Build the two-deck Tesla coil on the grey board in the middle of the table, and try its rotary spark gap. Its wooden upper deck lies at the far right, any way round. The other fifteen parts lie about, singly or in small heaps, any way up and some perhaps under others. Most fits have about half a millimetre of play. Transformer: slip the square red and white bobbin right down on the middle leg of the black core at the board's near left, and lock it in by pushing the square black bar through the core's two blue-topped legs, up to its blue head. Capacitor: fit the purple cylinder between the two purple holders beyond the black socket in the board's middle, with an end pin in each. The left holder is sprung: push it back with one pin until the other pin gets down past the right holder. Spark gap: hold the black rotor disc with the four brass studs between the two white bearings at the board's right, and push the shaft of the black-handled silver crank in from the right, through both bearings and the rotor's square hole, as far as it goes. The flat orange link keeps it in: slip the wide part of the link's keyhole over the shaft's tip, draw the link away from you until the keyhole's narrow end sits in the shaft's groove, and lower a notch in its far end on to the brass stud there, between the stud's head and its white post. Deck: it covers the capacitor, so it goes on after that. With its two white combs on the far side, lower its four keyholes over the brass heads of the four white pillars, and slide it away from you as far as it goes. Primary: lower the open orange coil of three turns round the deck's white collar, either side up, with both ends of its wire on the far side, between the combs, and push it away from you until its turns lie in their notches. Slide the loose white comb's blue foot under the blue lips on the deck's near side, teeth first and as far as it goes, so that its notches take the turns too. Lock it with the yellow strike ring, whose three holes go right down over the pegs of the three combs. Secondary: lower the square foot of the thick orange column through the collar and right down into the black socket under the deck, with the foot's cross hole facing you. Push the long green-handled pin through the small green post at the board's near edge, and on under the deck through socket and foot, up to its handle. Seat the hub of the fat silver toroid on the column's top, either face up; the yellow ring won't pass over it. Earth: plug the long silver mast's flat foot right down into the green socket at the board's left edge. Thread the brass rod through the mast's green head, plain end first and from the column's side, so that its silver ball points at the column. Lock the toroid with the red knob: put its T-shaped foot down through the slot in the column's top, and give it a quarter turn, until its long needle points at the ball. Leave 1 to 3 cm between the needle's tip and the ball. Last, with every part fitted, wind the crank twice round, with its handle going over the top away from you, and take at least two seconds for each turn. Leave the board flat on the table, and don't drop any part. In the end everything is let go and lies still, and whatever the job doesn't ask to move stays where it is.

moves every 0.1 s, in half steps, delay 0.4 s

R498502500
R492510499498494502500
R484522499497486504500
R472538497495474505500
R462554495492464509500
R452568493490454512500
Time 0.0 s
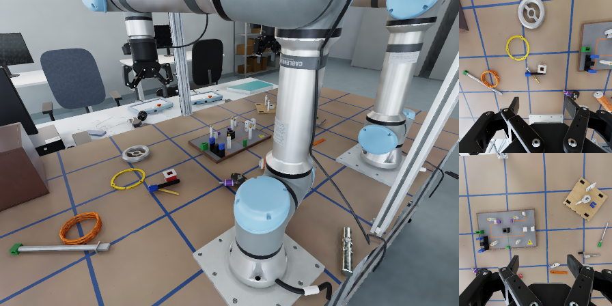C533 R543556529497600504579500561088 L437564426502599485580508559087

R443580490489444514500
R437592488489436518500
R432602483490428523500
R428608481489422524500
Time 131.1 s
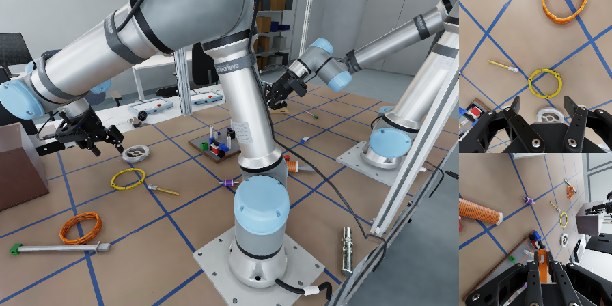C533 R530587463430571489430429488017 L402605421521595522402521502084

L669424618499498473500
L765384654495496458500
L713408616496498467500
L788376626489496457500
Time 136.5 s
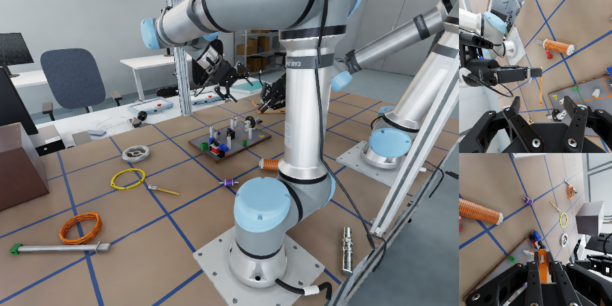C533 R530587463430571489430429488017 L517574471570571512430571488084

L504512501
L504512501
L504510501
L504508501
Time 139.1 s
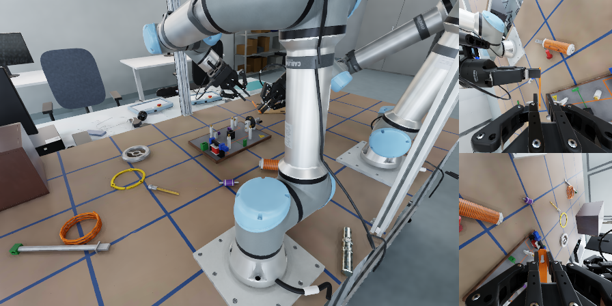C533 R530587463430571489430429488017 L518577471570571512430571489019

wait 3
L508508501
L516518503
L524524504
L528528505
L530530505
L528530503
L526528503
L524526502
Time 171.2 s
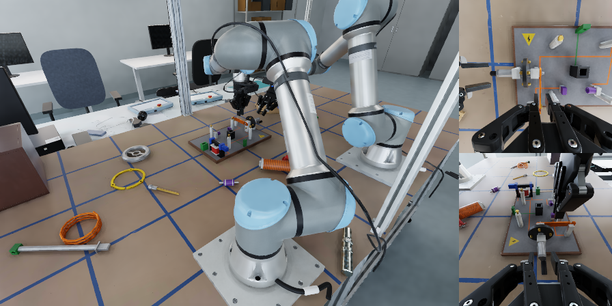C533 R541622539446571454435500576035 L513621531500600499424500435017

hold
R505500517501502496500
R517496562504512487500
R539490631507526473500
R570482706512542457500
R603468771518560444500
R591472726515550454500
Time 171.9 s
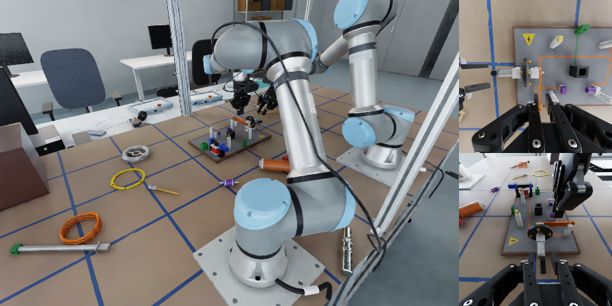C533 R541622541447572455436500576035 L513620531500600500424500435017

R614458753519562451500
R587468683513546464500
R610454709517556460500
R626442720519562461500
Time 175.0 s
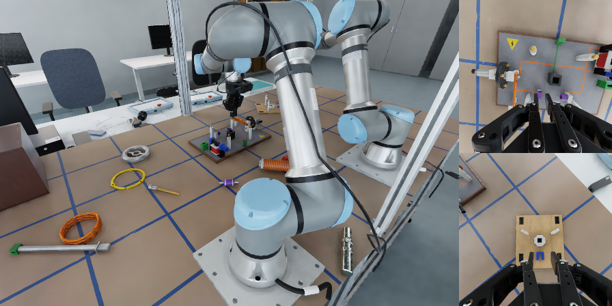C533 R576607614474597500497500600035 L501615511500600500436500423017

L472508284500454500500
L483520259502450500500
L498532243502446500500
L504530301502458500500
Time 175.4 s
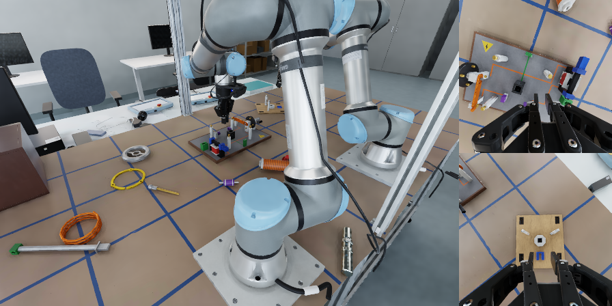C533 R576607614474597499497500600035 L493613484500600499453500412017

L515538306502458500500
L524548313500460500500
L533556311500460502500
L539560318500460502500
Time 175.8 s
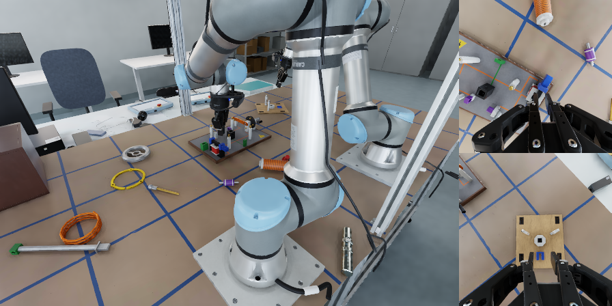C533 R576607614474597499497500600035 L491615456501600500472500404017

L542560339500464502500
L539554367500470500500
L530542404502478500500
L519526438502486500500
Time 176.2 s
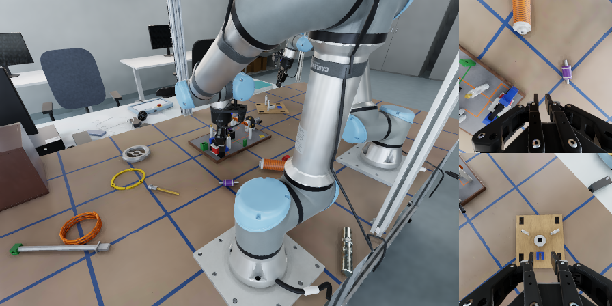C533 R576607614474597499497500600035 L494621434500600500488500401017

L512514466502492500500
L505506485
L501502494
hold
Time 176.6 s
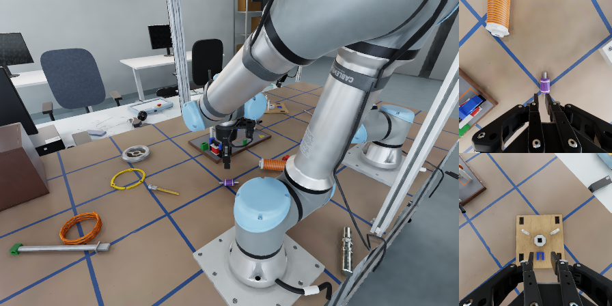C533 R576607614474597499497500600035 L498627418500600500500500400017

hold
hold
hold
hold
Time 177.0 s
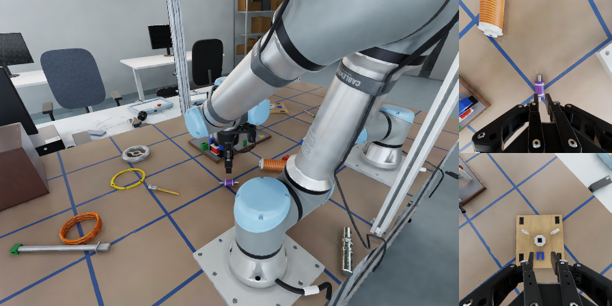C533 R576607614474597499497500600035 L499628416500600500502500400017

L500512500500500500524
L500524500500500500524
L500534500500500500524
L502540500498500500524
L502540500498500500514
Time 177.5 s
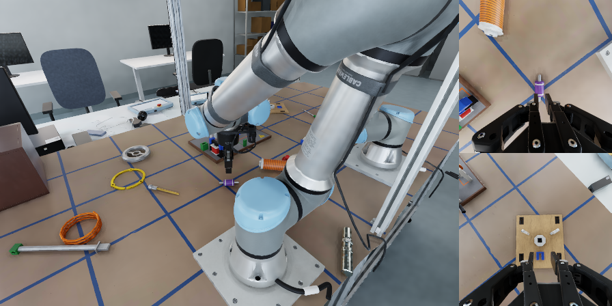C533 R576607614474597499497500600035 L499628416500600500502500400017

L502538500
L502536498
L500534498
L500530498
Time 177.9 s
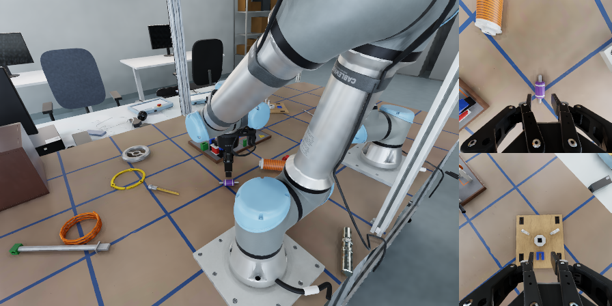C533 R576607614474597499497500600035 L498632417500600500502500400041

L500528498
L500520498
L500520498
L500518498
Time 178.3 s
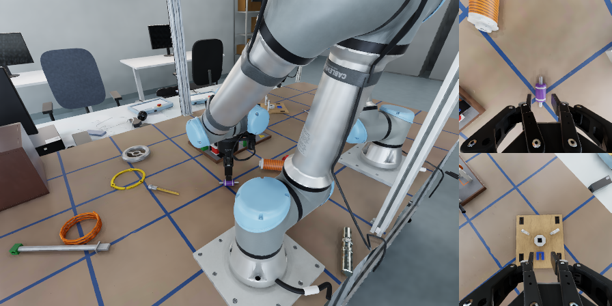C533 R576607614474597499497500600035 L499636417500600500502500400042

L500518498
L500518498
L500516498
L500514498
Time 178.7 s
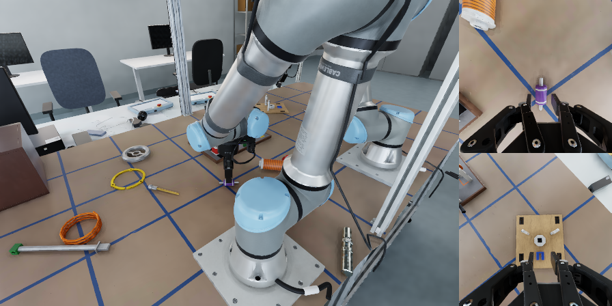C533 R576607614474597500497500600035 L499638417500600500502500400042

L500514498
L500512500
L500512500
L500510500
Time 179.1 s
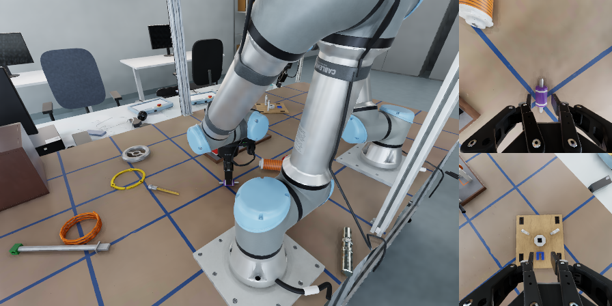C533 R576607614474597500497500600035 L499640417500600500502500400042

L502510498
L502510498
L502510498
L502510498
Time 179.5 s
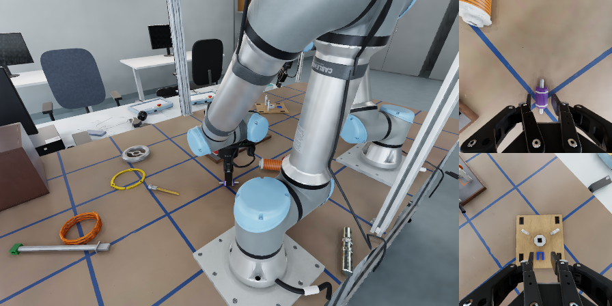C533 R576607614474597500497500600035 L498641417500600500502500400042

L500510498
L500510498
L500510498
L500510498
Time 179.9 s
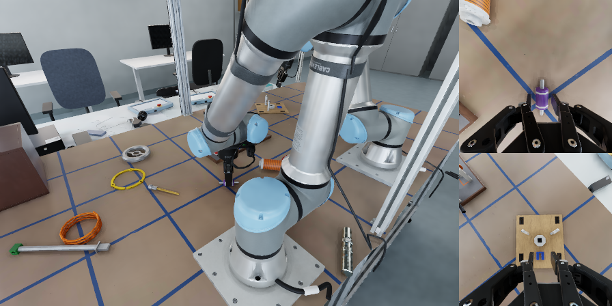C533 R576607614474597500497500600035 L498642417500600500502500400042

L500508498
L500506498
L500504498
hold
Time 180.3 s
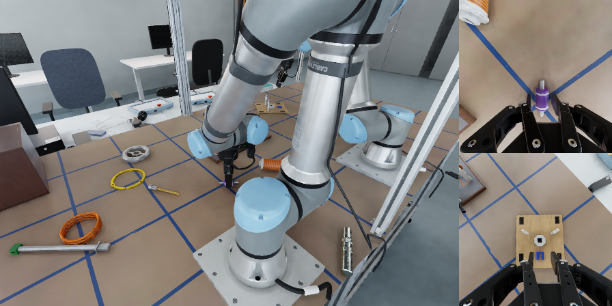C533 R576607614474597500497500600035 L499643417500600500502500400042

hold
hold
hold
hold
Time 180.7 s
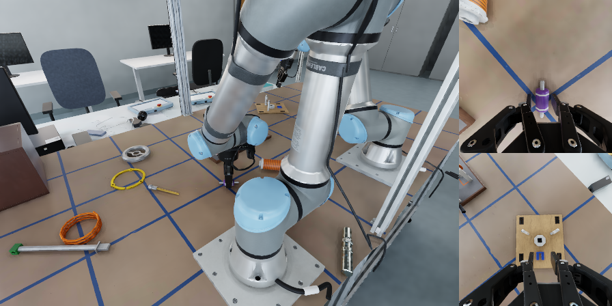C533 R576607614474597500497500600035 L499644416500600500502500400042

hold
L500500500500500500460
L500500500500500500460
L500500500500500500460
hold
L500500500500500500469
L500500500500500500475
L500500500500500500475
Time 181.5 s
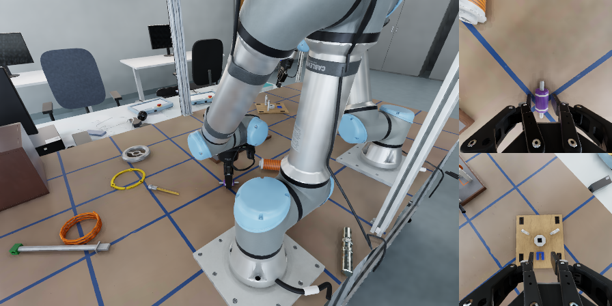C533 R576607614474597500497500600035 L499644416500600500502500400031

L500500500500500500475
hold
hold
hold
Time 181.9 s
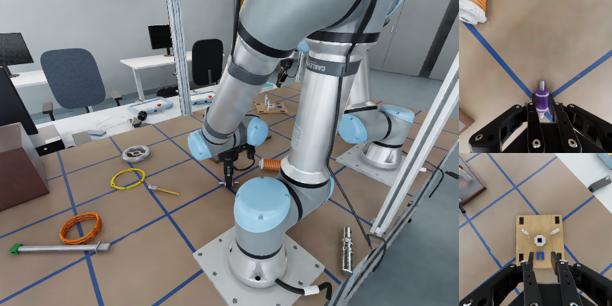C533 R576607614474597500497500600035 L499644416500600500502500400024

hold
L500488500
L500476500
L500464500
L500464502
L500460502
L500456502
L500454502
L500450502
L500450502
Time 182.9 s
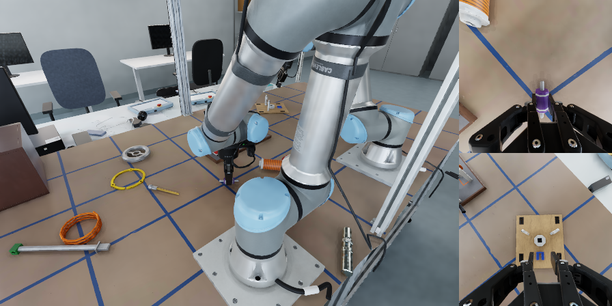C533 R576607614474597500497500600035 L499641416500600499502499400024

L500448502
L500458502
L500458502
L500458502
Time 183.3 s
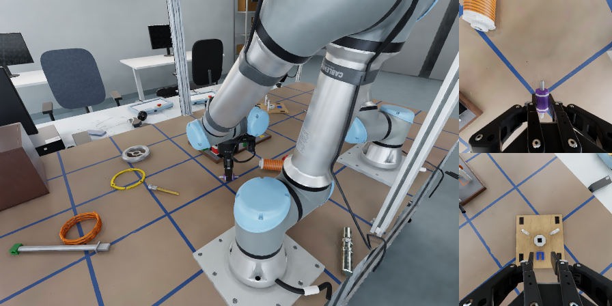C533 R576607614474597500497500600035 L499635416500600499502499400024

L500454502
L500452502
L500450502
L500454502
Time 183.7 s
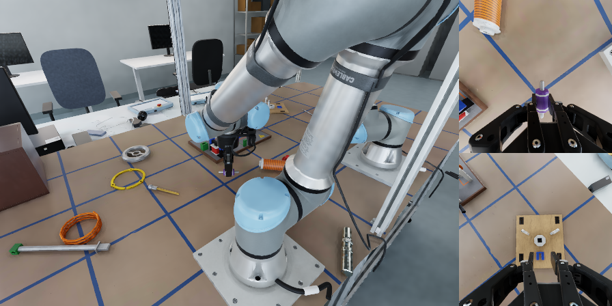C533 R576607614474597500497500600035 L499630416500600499502499400024

L502466502
L502478502
L502486502
L500492502
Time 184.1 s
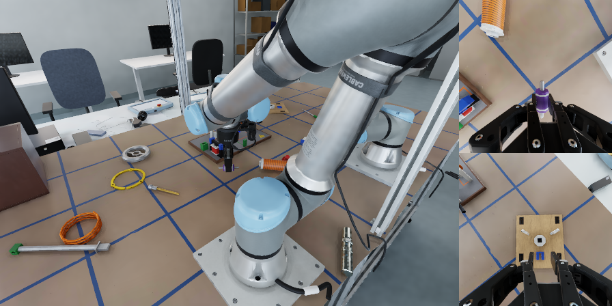C533 R576607614474597500497500600035 L499625416500600499502499400024

L500494500
hold
hold
hold
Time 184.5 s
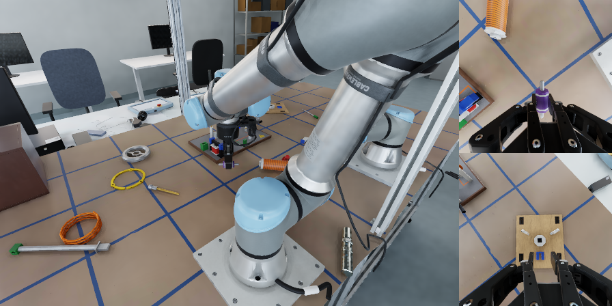C533 R576607614474597500497500600035 L499622416500600499502499400024

hold
hold
hold
hold
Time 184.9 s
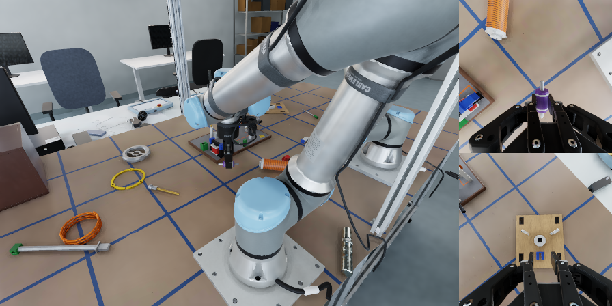C533 R576607614474597500497500600035 L499622416500600500502500400024

L497498514502498498490
L489488551505490497490
L478474608510478492490
L468462677515466484490
L459456745520452477490
L468466708516460481490
L469474748517452475490
L475490782516448470490
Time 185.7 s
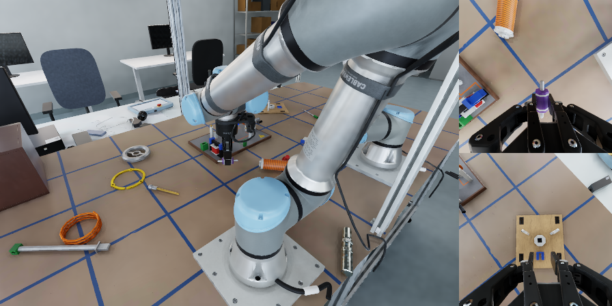C533 R576607614474597500497500600035 L497619424502600502507502400024

L482498731513456476490
L489514762512452470490
L498532776510448465490
L502530722509460471490
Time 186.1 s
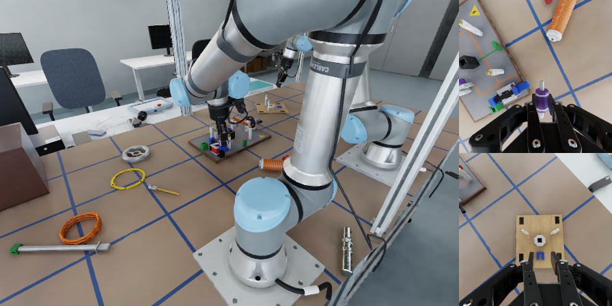C533 R576607614474597500497500600035 L492615453510599511527508404024

L511544730508458469490
L519554717506460469490
L524558702504462468490
L525552663501470474490
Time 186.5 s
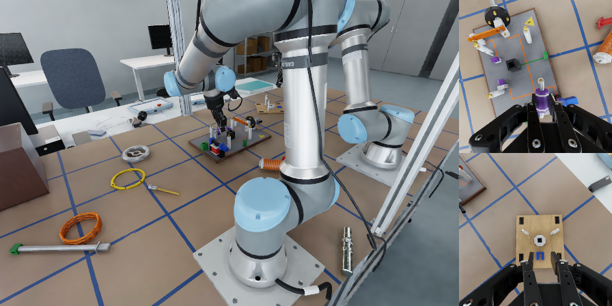C533 R576607614474597500497500600035 L491616485519596519547508412024

L518538611501480482490
L512526565500488488490
L508516534499494494490
L505510517
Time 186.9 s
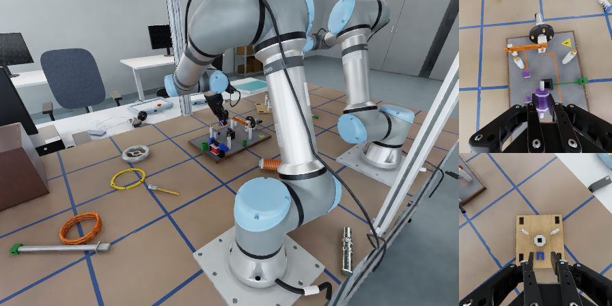C533 R576607614474597500497500600035 L493622510528593525561503421024

L502506509
L504504503
hold
hold
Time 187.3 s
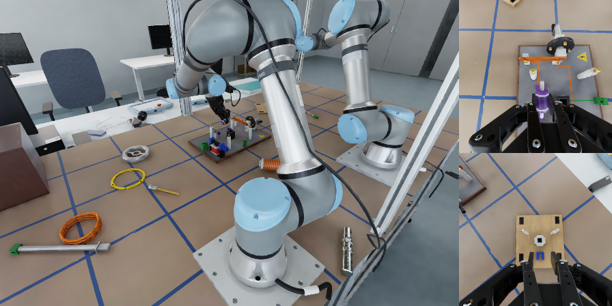C533 R576607614474597500497500600035 L494625517531591527565500424024

hold
hold
hold
L498512500
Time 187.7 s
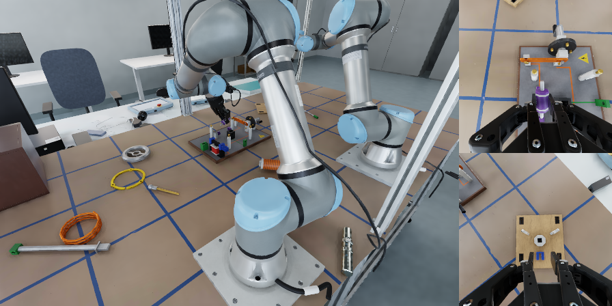C533 R576607614474597500497500600035 L494625518531591526565500424024

L498522498
L498528500
L498534500
L498534500
L498534498
L496530497
L495528495
L492522497
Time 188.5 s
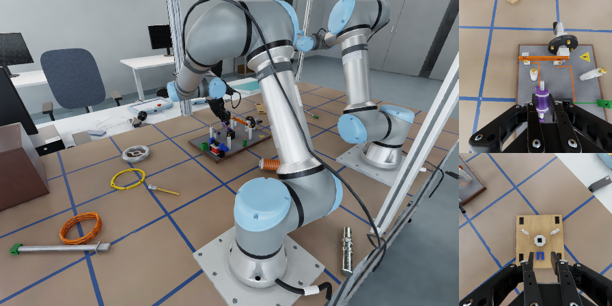C533 R576607614474597500497500600035 L495629518531591526565500424024

L492518497
L492516497500500502490
L492514497497500504490
L491514494
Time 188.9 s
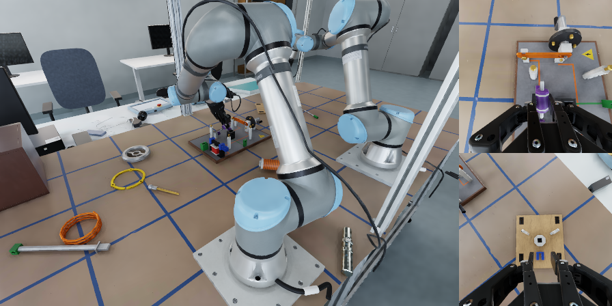C533 R576607614474597500497500600035 L494632517531591526565500424024

L491512494497500506490
L493508495
L493506495
L495506495497500504490
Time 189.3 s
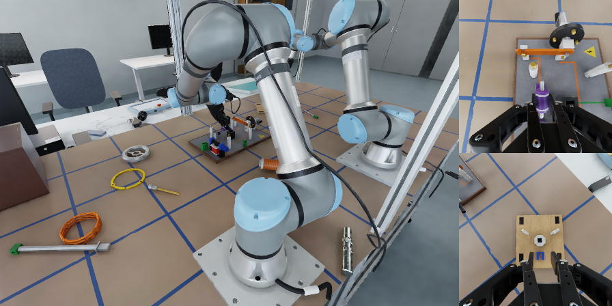C533 R576607614474597500497500600035 L494634517530592526565500424024

L495504495
L493504495497500504490
L493504495495500507490
L493504495492500511490
